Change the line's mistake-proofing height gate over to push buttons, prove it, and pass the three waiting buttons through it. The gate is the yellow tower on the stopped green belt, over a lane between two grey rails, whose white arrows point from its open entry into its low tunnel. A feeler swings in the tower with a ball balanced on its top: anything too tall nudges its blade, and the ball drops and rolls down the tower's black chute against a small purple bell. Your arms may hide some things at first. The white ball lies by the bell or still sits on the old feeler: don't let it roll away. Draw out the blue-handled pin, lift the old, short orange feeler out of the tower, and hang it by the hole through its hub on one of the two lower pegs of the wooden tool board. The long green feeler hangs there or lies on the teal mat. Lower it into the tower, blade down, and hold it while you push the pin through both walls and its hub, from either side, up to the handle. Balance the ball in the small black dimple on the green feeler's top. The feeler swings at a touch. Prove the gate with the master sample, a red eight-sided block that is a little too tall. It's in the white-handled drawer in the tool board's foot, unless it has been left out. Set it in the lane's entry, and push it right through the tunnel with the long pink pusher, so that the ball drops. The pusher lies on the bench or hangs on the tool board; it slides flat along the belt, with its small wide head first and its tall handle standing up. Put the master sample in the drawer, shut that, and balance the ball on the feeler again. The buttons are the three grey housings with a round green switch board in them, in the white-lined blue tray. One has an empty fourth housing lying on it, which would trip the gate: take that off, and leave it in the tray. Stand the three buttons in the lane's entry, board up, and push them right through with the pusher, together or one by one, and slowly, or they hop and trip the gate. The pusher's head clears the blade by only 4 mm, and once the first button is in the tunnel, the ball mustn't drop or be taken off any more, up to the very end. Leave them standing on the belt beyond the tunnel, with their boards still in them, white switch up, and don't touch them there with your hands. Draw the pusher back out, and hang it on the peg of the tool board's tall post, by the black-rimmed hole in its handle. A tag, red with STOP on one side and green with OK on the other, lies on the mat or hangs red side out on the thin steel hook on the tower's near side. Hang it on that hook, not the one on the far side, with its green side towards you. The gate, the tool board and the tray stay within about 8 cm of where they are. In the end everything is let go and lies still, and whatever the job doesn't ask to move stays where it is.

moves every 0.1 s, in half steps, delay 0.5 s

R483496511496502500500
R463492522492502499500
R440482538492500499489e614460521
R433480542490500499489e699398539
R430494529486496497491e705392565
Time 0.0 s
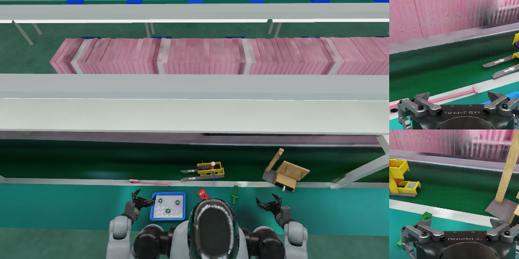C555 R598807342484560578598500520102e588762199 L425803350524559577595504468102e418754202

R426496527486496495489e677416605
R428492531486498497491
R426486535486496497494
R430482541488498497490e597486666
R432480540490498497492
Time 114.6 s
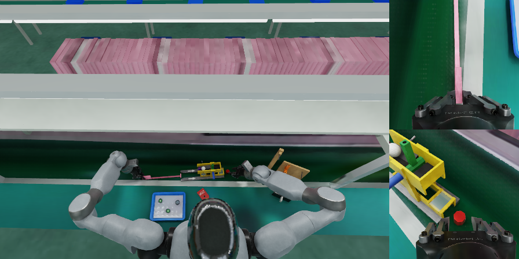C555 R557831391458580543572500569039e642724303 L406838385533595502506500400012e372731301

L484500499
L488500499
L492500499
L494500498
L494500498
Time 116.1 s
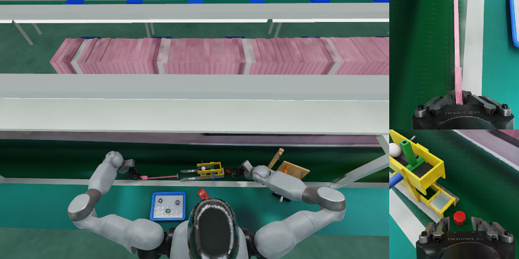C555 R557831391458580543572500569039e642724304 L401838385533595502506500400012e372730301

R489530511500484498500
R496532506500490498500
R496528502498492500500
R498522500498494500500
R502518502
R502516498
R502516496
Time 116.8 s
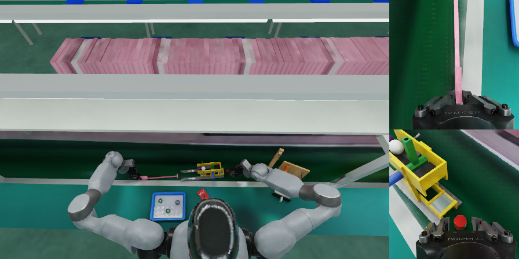C555 R554835394454579540565500576039e640725308 L401838385532595502506500400012e372730301

R502516496
R502518494
R502514496
R502510496500500498494
R502504498500500498494
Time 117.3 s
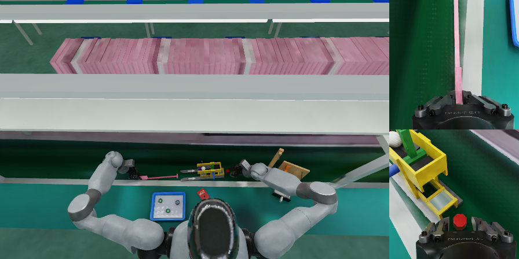C555 R554839395453579539564500577039e638727310 L401838385532595502506500400012e372730301

R500504494500498500488
R498502494500498500488
R500504496498500500488
R502504496498500498488
R502502496500500500488
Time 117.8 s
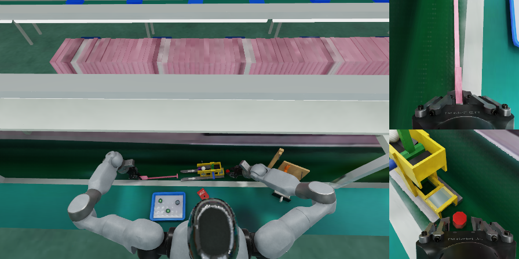C555 R554840395454580539564500577034e638728311 L401838385532595502506500400012e372730301

R502502496500500500494
R502504496500500500494
R502504496500500498494
R502502496500500498504
R500502496
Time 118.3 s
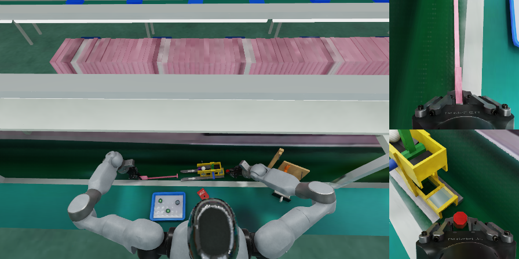C555 R554840395453580539564500577025e638728311 L401838385532595502506500400012e372730301

R500504496
R502504496
R502502496
R500502496
R500504496
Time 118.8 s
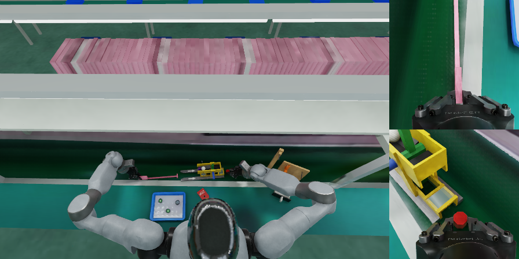C555 R554840395454580539564499577025e638727310 L401838385532595502506500400012e372730301

R502504496
R502502496
R502502496
R500504496
R500504496
R502480496 L500500500500500500522
R502458496 L500500500500500500522
R500438500 L498478500500500500519
R498432502 L496456500500500500507
R516446495500508502500 L500442504
R533464486500516502500 L510444501502500498500
R554484474500524500500 L532462494503498492505
R562488472500528502500 L550478491505494490500
R543494477500518502500 L539494489501496492500
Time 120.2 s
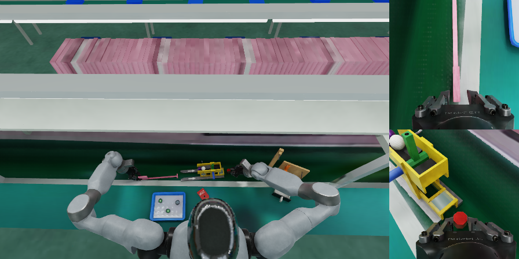C555 R555830394455580539565500576025e641724305 L399833384532595502507500400033e371729299

R543496477500518500500 L549500487503496490506
R552494475500526500500 L563502486505494488505
R554496472500524500500 L563504480503494488500
R548496475500522502500 L567504480503494488508
R550494475500524502500 L569506476505492488508
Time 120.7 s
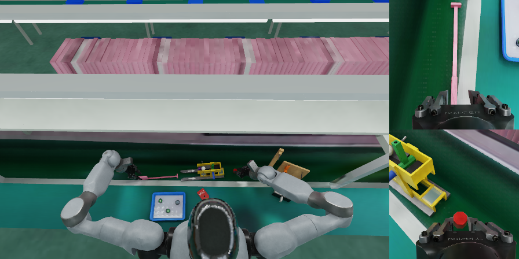C555 R568827389463580547578500563025e646721293 L406827382537593505511501401038e369725294

R556496472500524500500 L578508473505492486506
R531496482500514500500 L553506479501496490500
R531498482500514502500 L553504481501498490507
R545498477500520502500 L563502484505492486507
R560500472500526500500 L578508473505492484505
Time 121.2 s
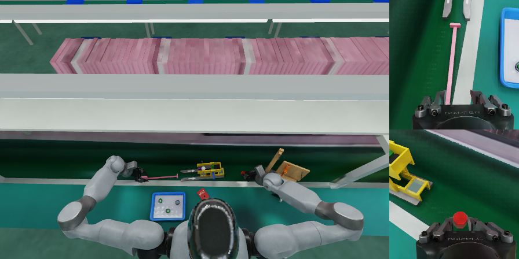C555 R581826384473580553589500546025e649720283 L419828379545588512518505402048e368724290

R533500480500516500500 L551506479501496490500
R531500478500514500500 L553502481503496490507
R544498475500520500500 L563502484505492488507
R558500470498526500500 L580508467503494486505
R533500480498516502500 L553502479501496490500
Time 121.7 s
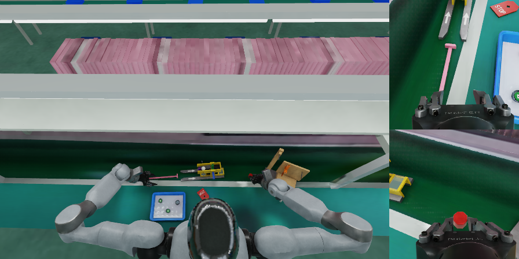C555 R593826379483580558596500529025e650718273 L434830375553583519526506403056e367722287

R531500482500514500500 L553502481503496490507
R545498477500520500500 L563502484505492486507
R556500468500524500500 L580506467503492484505
R535500480500514500500 L555502478501496490500
R533502480498516502500 L555502480501496488508e502518498
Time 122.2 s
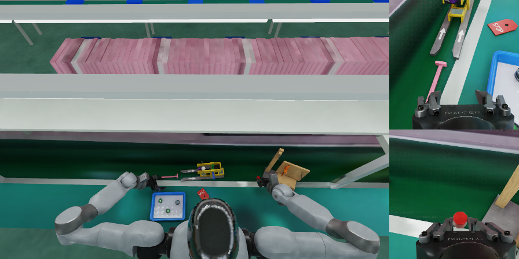C555 R604825374493580560599500512025e650716264 L447831370559576525532507405063e367722286

R545498477500522502500 L565502484505492486507e502524498
R558498472500524500500 L582504473505492484505
R533502480498514500500 L555498482503496490500
R535500482500516500500e497486490 L553500483503494490508
R547498477500522500500 L563502482505490486508
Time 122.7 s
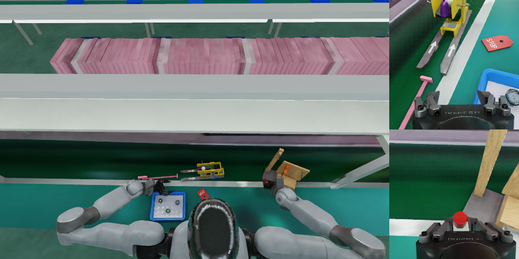C555 R613825370501580560600500498025e649715258 L459832367564570532538507408070e367724286

R558498472500524498500 L584506467503492482506
R535496484500514500500 L551502479501496490500
R533496486500514500500 L551500483501496490507
R545496481500520500500 L561500486505492488507
R557496478502524500500 L580504469503492484505
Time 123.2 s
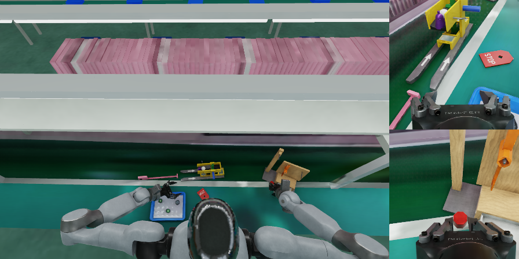C555 R625825364513580559598500479025e649713253 L474834363568561540546506411081e368729286

R535498486500514500500 L551502479501496488500
R525500488500510500500 L545502483501496490506e512540493
R521498491500510500500 L545502489505492490506e515546491
R523498488500510500500 L553504483503494488505
R517498491500506500500 L541500489501496492500
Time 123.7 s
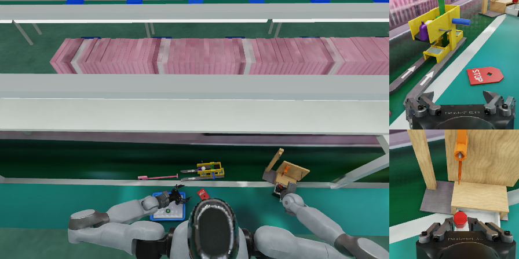C555 R636824360522580556593500463025e648711250 L488835358571553546552504415089e370738288

R516500493500506500500 L528502492502496494500
R510500495 L524502492502496494500
R504500498 L522502493
L520500495502498496500
L516500495
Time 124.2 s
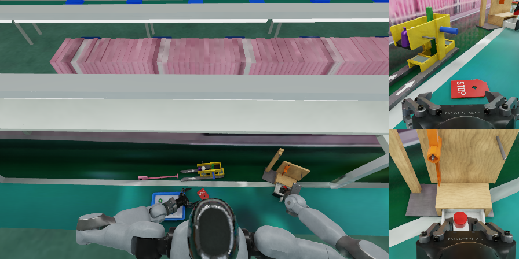C555 R641824357526580554590500456025e648710248 L499836354573546550556502417095e374748288

L514502493500498496500
L514500497
L514500497500498498500
L514500497500498498500
L510500497
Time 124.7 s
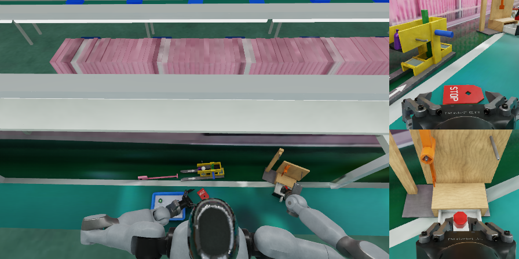C555 R642824357527580554589500455025e648710248 L504836353574542553558501418095e376753288

L506500498
hold
hold
R500518500
R498534500
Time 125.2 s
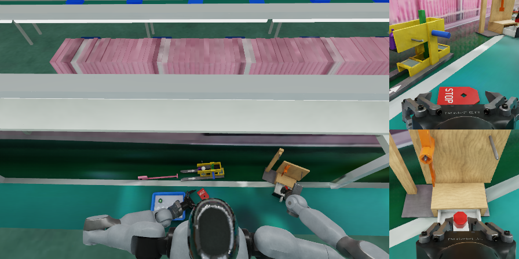C555 R643824357527580553589500455025e648710248 L506836352574541554559500419095e377755288

R498546498
R498540498
R500534498
R500524498
R500520498
R500516500
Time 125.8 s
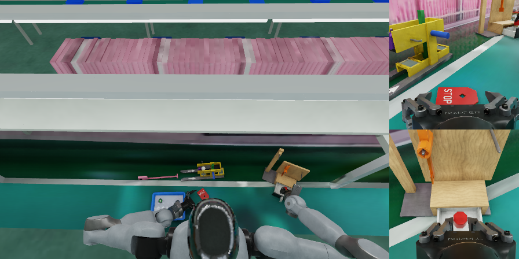C555 R642830357527580554589500454025e648711251 L506836352574541554559500419095e377755288

R498516500
R498516500
R498516500
R498514500
R500512500
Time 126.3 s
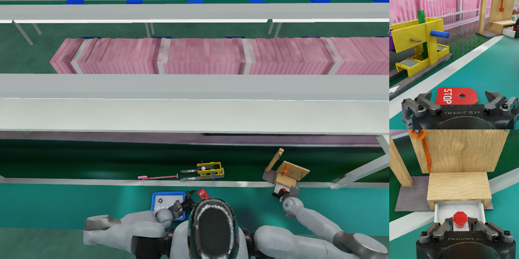C555 R643835357527580553589500454025e649713255 L507836352574541554559500419095e377755288

R500508500500498500514
R500504500500498500514
R498504498500498500511
hold
hold
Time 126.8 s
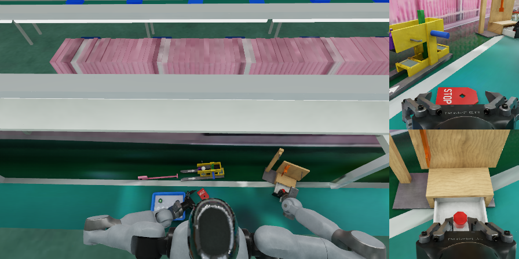C555 R642838357527580553589500454025e649713257 L507836352574541554559500419095e377755288

hold
hold
hold
hold
hold
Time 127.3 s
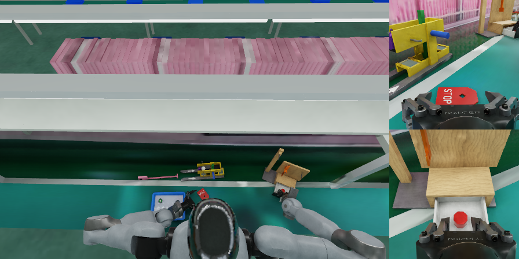C555 R642838356527580554589500455037e649713255 L507836352574541554559500419095e377755288

hold
R500478500
R500456500
R500436504
R496432500
R487448481506502498500
R478464465510502495500
R464490446510500495500
R464504434510500495500
R468520438508500497500
R475528448504500498500e503488520
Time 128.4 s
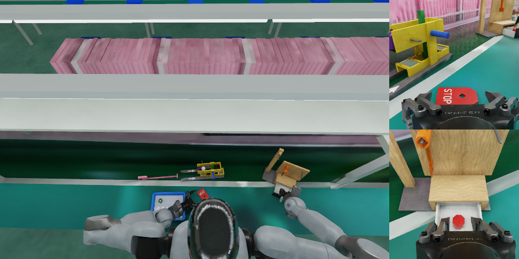C555 R642826355528579555589500455037e648710248 L507836352574541554559500419095e377755288

R486542473e511504541
R492552495
R507544512
R513534513
R516516523
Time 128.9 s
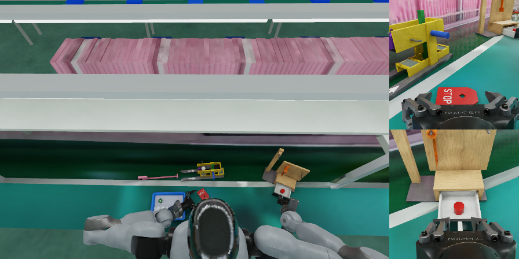C555 R635828341531572562589500455037e647707246 L507836352574541554559500419095e377755288

R516506527
R521498545
R526496556
R530492566
R532492564
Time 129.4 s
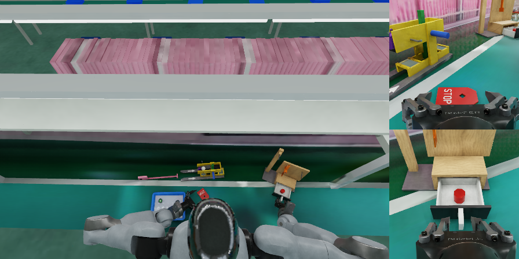C555 R636837344531573561589499455037e649710254 L507836352574541554559500419095e377755288

R528492556
R525494548
R518494537
R516494531
R509494519
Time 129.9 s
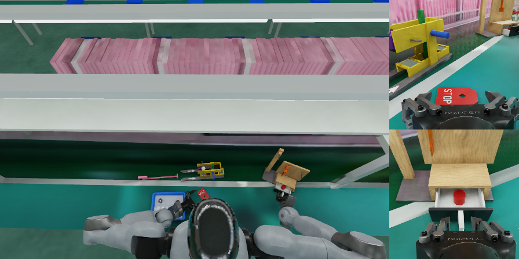C555 R641837354531573561589499455037e649713258 L507836352574541554559500419095e377755288

R505494512
R496474496
R491456487
R482428469
R475410459
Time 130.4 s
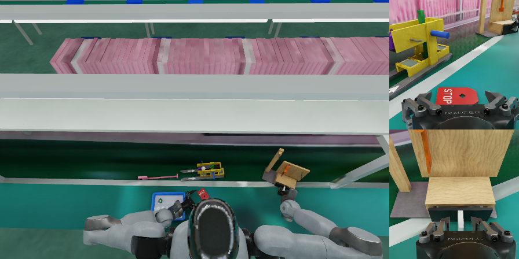C555 R645837362531573561589499455037e649714259 L507836352574541554559500419095e377755288

R473398458
R471398458e469430422
R476416465e472436444
R478438471
R487468485
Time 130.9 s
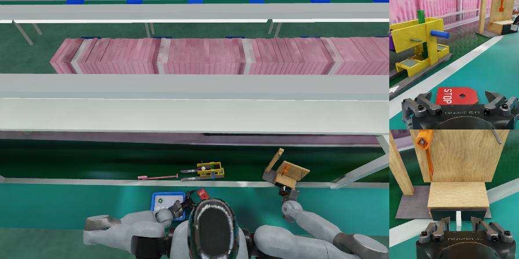C555 R642823354531573560589499455037e647707249 L507836352574541554559500419095e377755288

R496486496
R498498502
hold
hold
hold
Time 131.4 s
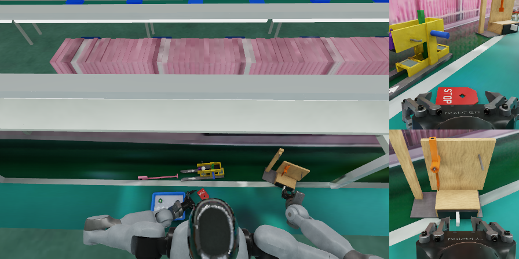C555 R638808348531573561589499455037e642698236 L507836352574541554559500419095e378756288

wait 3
L506510506
L511518511
L509518509
L505518508500502500500
L506516506
L505514508
L504510506
L502508504
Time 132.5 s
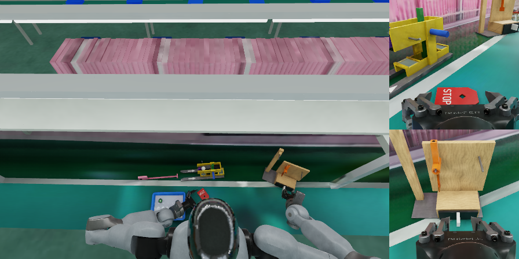C555 R638808348531573561589500455037e642697235 L508839353574541554559500419095e379758289

L502508502
L502510502
L504510500
L502506500500502500495
L500502500500502500495
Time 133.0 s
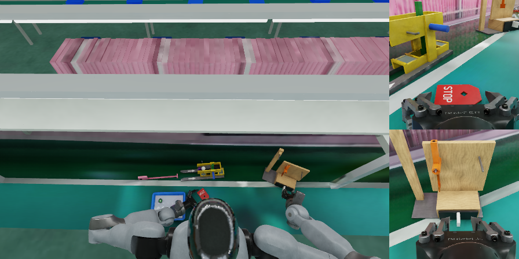C555 R638808348531573561589500455037e642697235 L510842355574541553558500419095e381760290

L498500502502500500490
L498502500502500500490
L498502498500500500490
L500502498500500500490
L500500498500500500490
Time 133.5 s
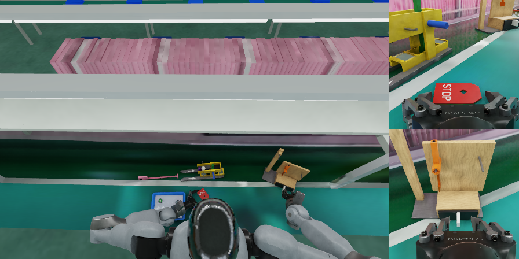C555 R638808348531573561589500455037e642697235 L510843355575541553558500418090e381761290

L500500498500500500495
L500502498500500500495
L500502498500500500495
L500500498500500500505
hold
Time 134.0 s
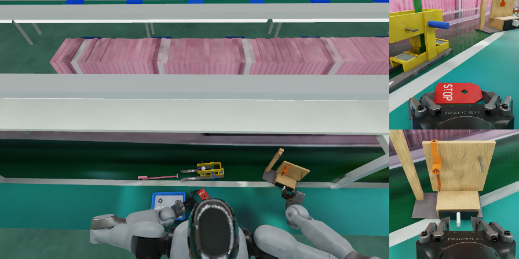C555 R638808348531573561589500455037e642697235 L510843355575540553558500419082e381761290

hold
R478498501500494500500 L500480498
R454498505500490500500 L500458498
R434498508498484500500 L500448502494500498500
R424498509496482502500 L503448508490498497500
R429496511496484500500 L503454508490498495500
R429496511496482500500 L504464506486496493500
R425496511496482500500 L503474508480494493500
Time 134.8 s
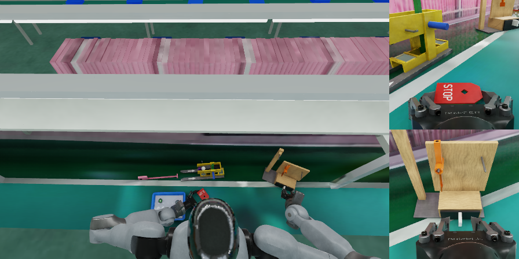C555 R632807349529573563591499459037e642698236 L510839354574542553558499419082e380759290

R425496511498482500500e512506533 L503476510480494493500
R448496507500488500500e508500526 L501482510490498497500
R452498505498488500500 L501486508488498495500
R440498508496484500500 L501488508480496493500e498500494
R423496511496482500500 L501482512478494493500e500500494
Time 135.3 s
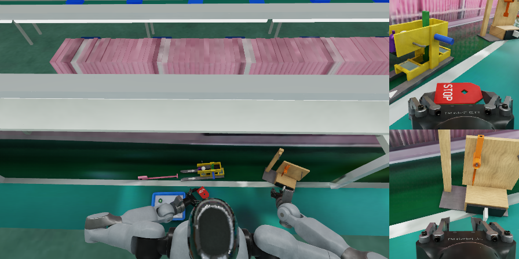C555 R615807351519575563596498473037e644700241 L510832356574546549561484422082e377755290

R452494509500488500500 L501486508488496495500
R448496507500488502500 L502488506488498495500
R440496508496486500500 L499492508482496495500
R421494511496482500500 L497488516480494495500
R451494511500488502500 L497492510488496497500
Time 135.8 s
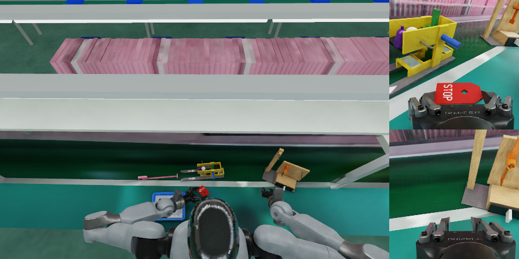C555 R602806353512577563599497484037e647704247 L510830357574550544563470428082e377754291

R450496507498488502500 L499492510488496495500
R443496510498486500500 L499494508480494493500
R423494513498482500500 L497490516478494495500
R450498507498488500500 L499492512488496497500
R450496509498488502500 L499492512490496495500
